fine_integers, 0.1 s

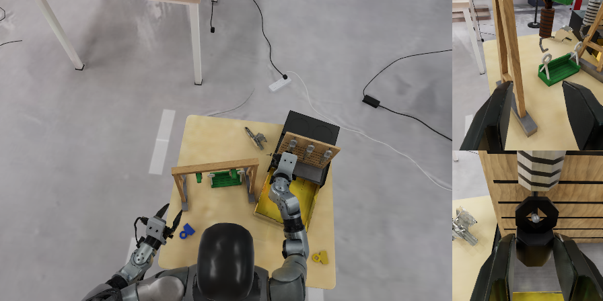R 425 -187 130, 87 -25 -42, -27 -96 0, 28. L 206 182 162, 91 -38 -18, -39 -92 1, 42. Camera 9 22 1073, 42 1 -91, 7 -100 2
42457,-18722,13028,25004,-3483,16059,2801,20569,18156,16151,21938,-4382,18193,4205

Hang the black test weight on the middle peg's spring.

41873,-18380,13345,25066,-3494,16057,0,20569,18156,16150,21915,-4374,18213,4246
